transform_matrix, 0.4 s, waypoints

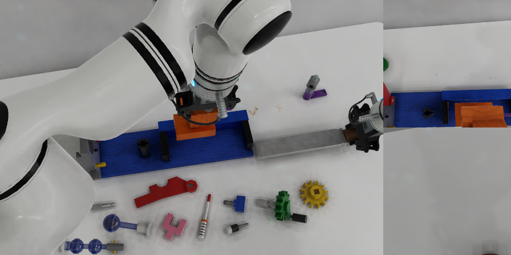R 430 -316 32, 25 -3 -97, -97 -2 -25, 26. L 425 -12 219, 25 0 -97, 1 -100 0, 44. Camera 110 55 785, 45 -7 -89, -15 -99 0
right matrix: 0.009 -0.967 0.253 0.430 -0.999 -0.019 -0.035 -0.316 0.038 -0.253 -0.967 0.032; gripper: 0.026
left matrix: 0.968 0.008 0.250 0.425 0.007 -1.000 0.004 -0.012 0.250 -0.002 -0.968 0.219; gripper: 0.044

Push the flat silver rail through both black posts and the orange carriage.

right matrix: 0.005 -0.966 0.257 0.448 -1.000 -0.011 -0.022 -0.316 0.024 -0.257 -0.966 0.035; gripper: 0.000
left matrix: 0.968 0.007 0.250 0.425 0.006 -1.000 0.003 -0.012 0.250 -0.001 -0.968 0.219; gripper: 0.000
